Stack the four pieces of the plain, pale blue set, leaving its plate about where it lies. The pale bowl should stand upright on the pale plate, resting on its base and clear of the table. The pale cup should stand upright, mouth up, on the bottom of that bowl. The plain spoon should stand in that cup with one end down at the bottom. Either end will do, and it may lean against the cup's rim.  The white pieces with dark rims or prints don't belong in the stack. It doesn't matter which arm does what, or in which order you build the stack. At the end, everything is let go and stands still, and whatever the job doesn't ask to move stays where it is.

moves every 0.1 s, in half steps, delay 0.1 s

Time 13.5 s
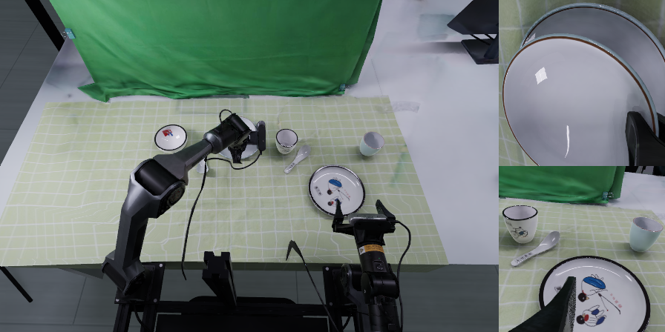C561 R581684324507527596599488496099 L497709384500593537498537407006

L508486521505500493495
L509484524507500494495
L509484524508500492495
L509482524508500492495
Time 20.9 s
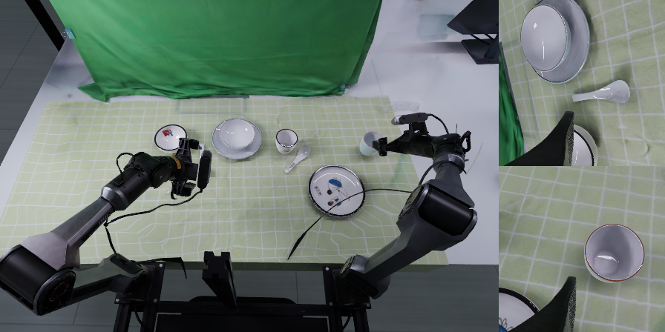C561 R619689379488577563598499521099 L469683350527582550483555418098

R503496503
R501496503
R501496503
R501496503
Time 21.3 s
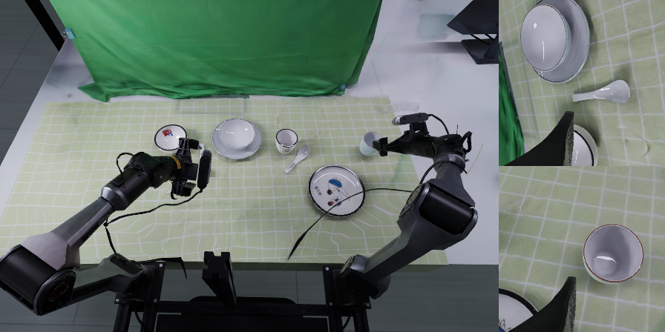C561 R619689379487577563598499521099 L469683350527582550484555418098

hold
hold
hold
hold
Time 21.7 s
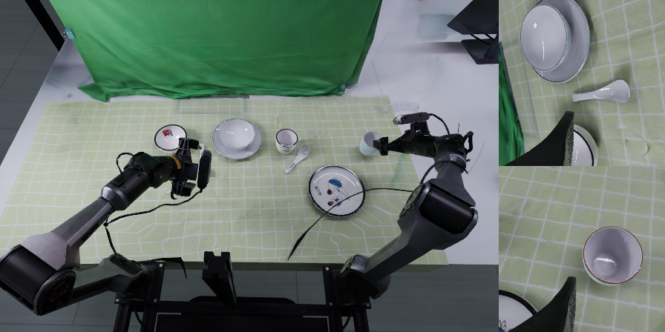C561 R619689379487576563598499521099 L469683350527582550484555418098

hold
R494520513
R489540526
R482560536
R482568538
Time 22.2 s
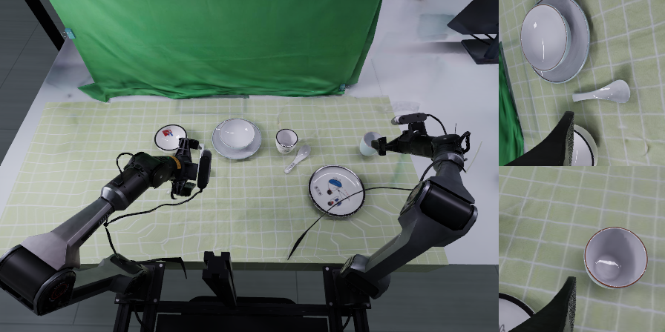C561 R618693382485576563598501522099 L469683350527582550484555418098

R486560529
R490552524
R491542522
R494538519
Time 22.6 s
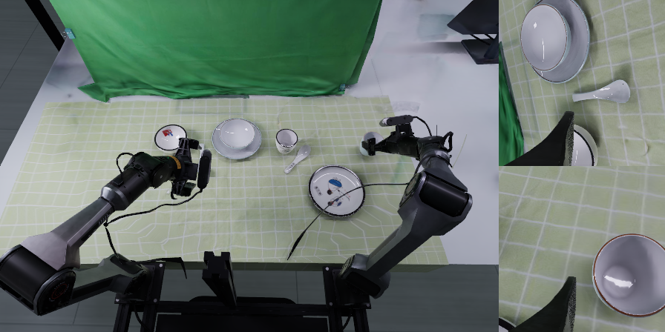C561 R615702387485576563598501522099 L469683350527582550484555418098

R494530515
R494524513
R495520511
R498518510
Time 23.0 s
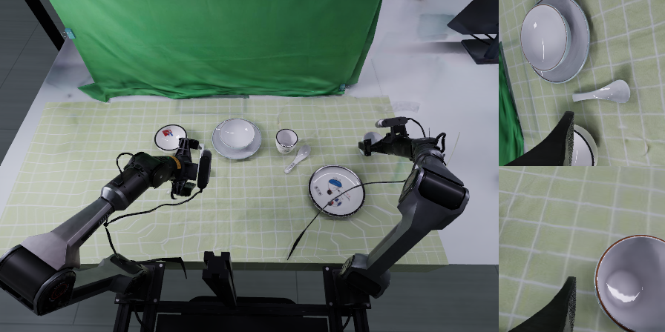C561 R615706389485576563598501522099 L469683350527582550484555418098

R498516510
R500516511
R499516513
R500510511
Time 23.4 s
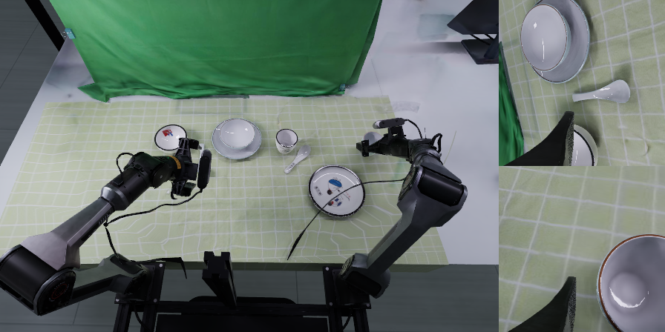C561 R614709390485577562598501522099 L469683350527582550484555418098

R499504506
R500500504
hold
hold
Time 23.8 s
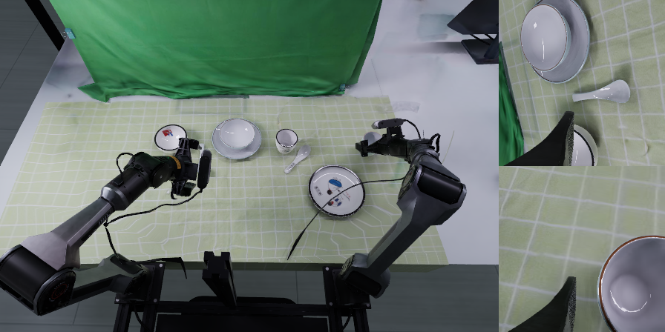C561 R614710391485577563598501522099 L469683350527582550484555418098

hold
hold
hold
hold
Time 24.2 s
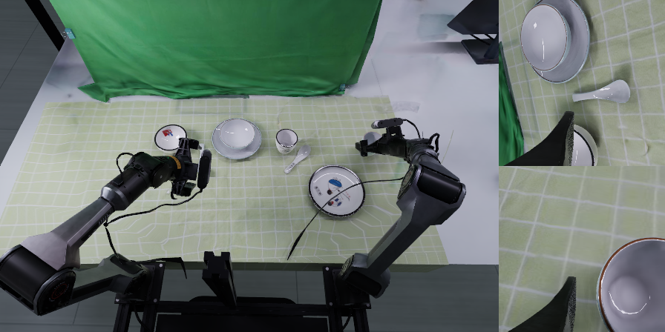C561 R614710391486577563598500521099 L469683350527582550484555418098

hold
hold
R498500499500498500460
R500500500500498500460
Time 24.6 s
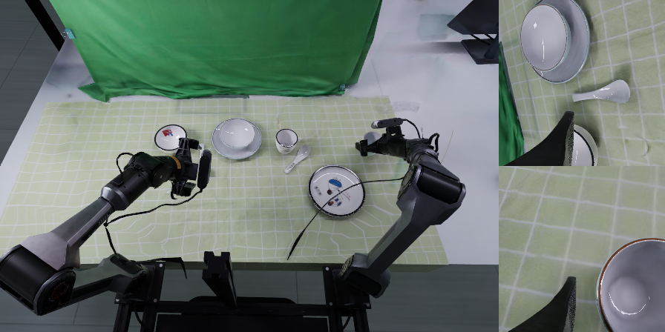C561 R614710391486577563598500521084 L469683350527582550484555418098

R500500500500500500460
R498500499500500500460
R500500500500500500460
R500500500500500500460
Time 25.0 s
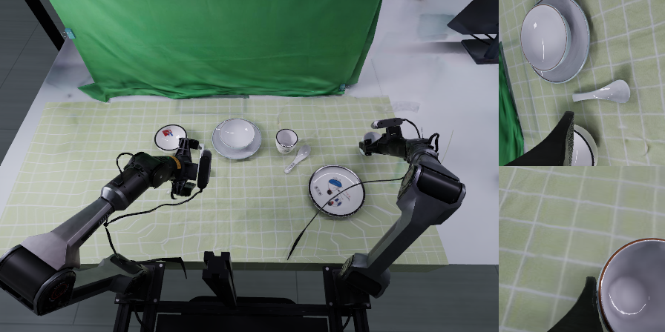C561 R614710391486577563598500522071 L469683350527582550484555418098

R496476500
R492454503501498503490
R471444518501496503490
R448438530499490502490
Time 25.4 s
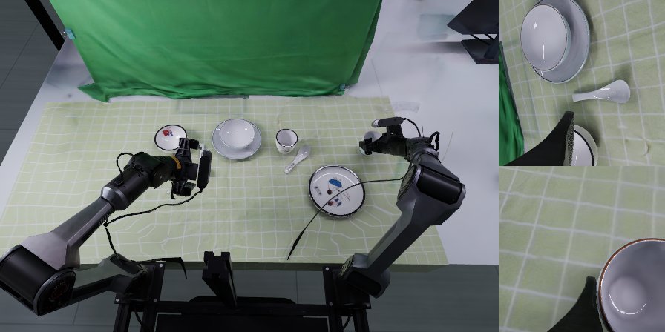C561 R614707392486577563598500522071 L469683350527582550484555418098

R444448528499490502490
R434462528497488501490
R428474530498486499490
R425478533500486500490
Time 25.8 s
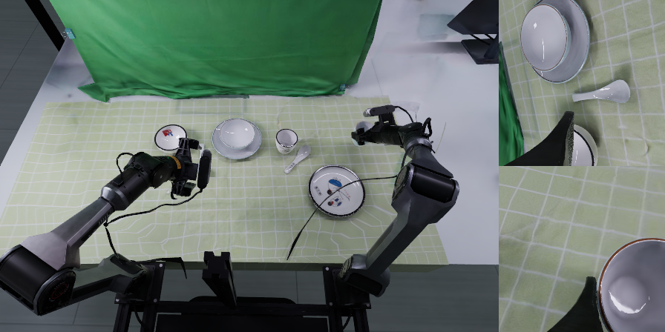C561 R603701398481577561596501528071 L469683350527582550484555418098

R420482533500486500490
R418488530497486501490
R420490529496488500490
R419490526496488498490
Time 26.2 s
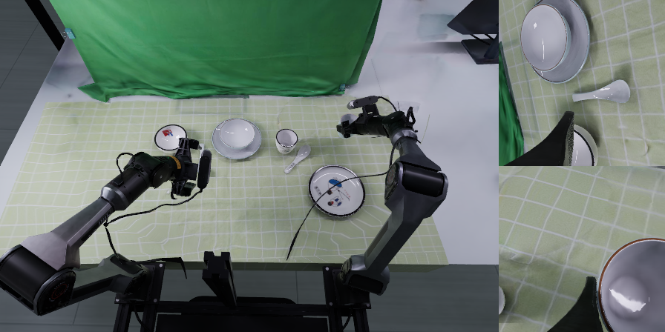C561 R589700403475578558593502536071 L469683350527582550484555418098

R418488524498488499490
R418488524498490499490
R417488521500490500490
R417488517500490500490
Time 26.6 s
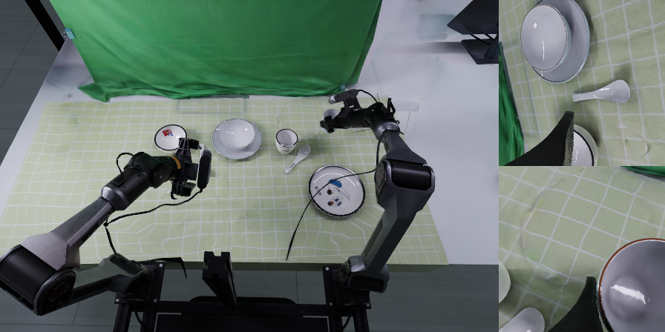C561 R575699407472578555590502543071 L469683350527582550484555418098

R418488515501490498490
R418486515501490498490
R418484513501490498490
R419484511501492498490
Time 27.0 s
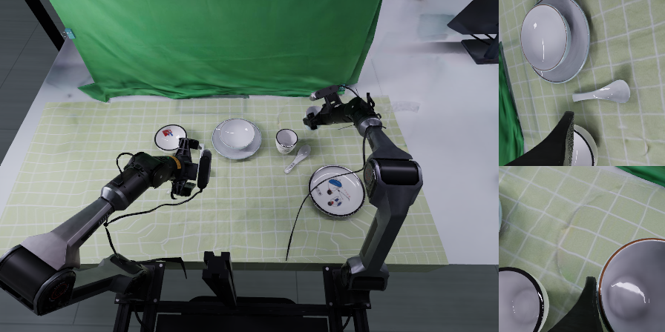C561 R560698410468578553587502549071 L469683350527582550484555418098

R419484507501492498490
R418484504501492498490
R416484503501492498490
R417484501502492501490
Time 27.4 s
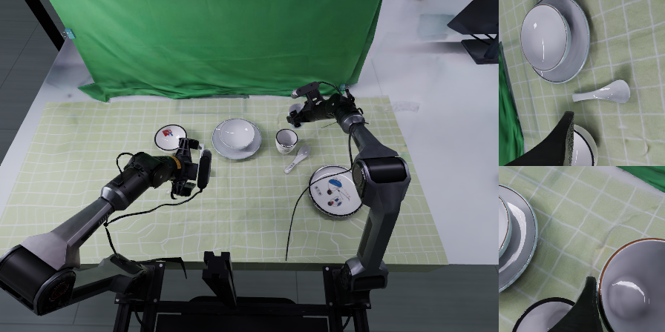C561 R545696410465579551584502554071 L469683350527582550484555418098

R416484497502492501490
R419482496503492499490
R418480493503492499490
R418480493503492499490
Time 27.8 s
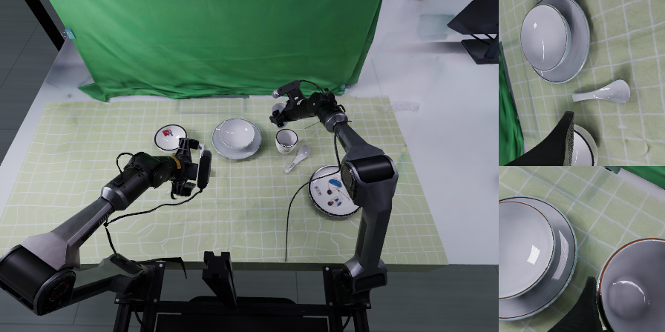C561 R530695409462579549581502559071 L469683350527582550484555418098

R419480491504494500490
R419482487504494500490
R419480485504494500490
R419478485506494501490
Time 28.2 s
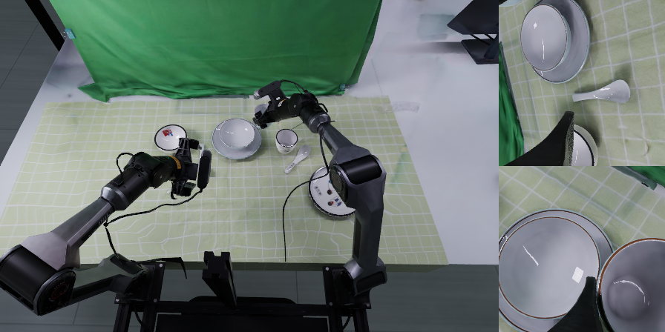C561 R516694406460578547578502563071 L469683350527582550484555418098

R420478483506494502490
R423480482506494502490
R428482485506496502490
R456484492
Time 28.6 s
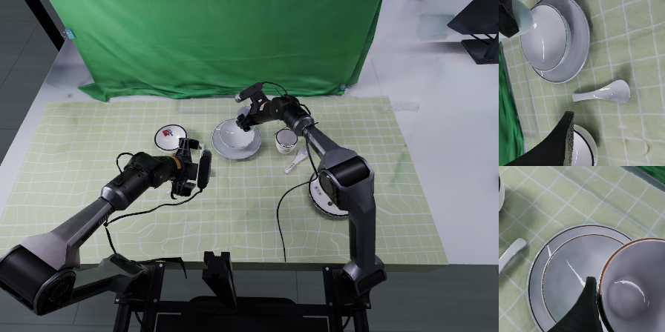C561 R502693403457577546575502566071 L469683350527582550484555418098

R469498496504498500490
R477510499
R480516502
R484512506506502501490
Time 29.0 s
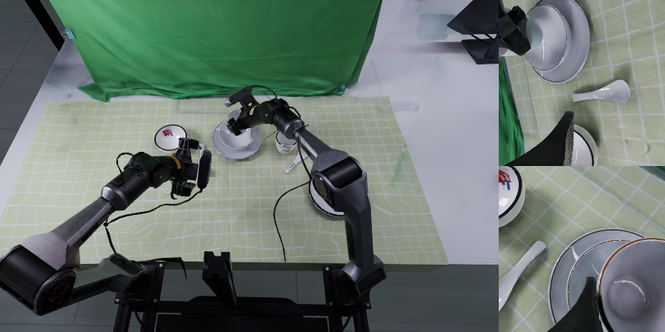C561 R497695401456578545574502568071 L469683350527582550484555418098

R489510504507500503490
R498510506506502502490
R501510507506502501490
R501506509
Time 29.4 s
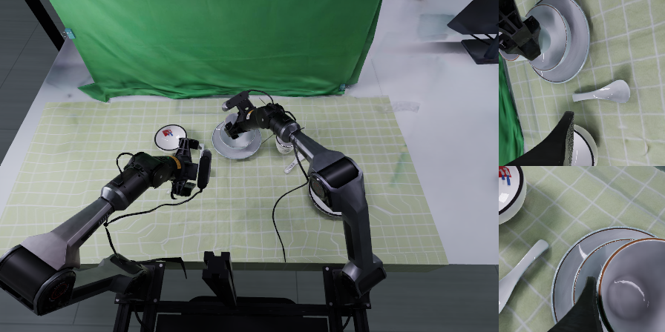C561 R495699400456578545574502568071 L469683350527582550484555418098

R501506509
R501508507
R501504507
R499498506
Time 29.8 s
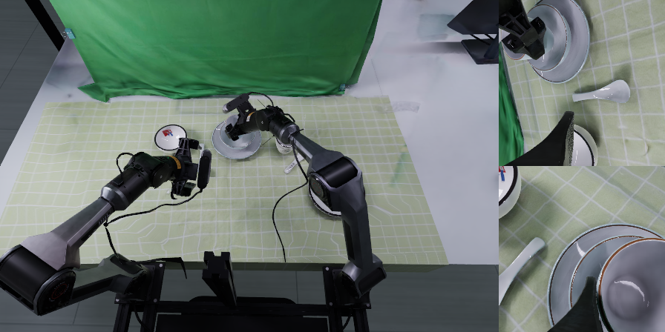C561 R496701400457578546574501568071 L469683350527582550484555418098

R499492506
R499490506
R499490506
R499490506
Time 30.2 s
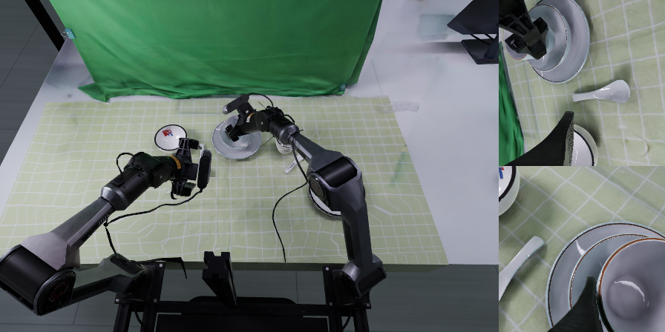C561 R496702400457577546574501567071 L469683350527582550484555418098

R500492504
R500492504
R501494503
R500494500
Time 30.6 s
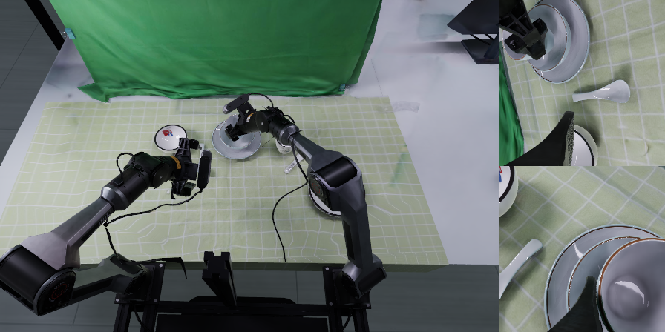C561 R496702401457577547574501567071 L469683350527582550484555418098

R500494500
R500494500
R500494500
R500494500
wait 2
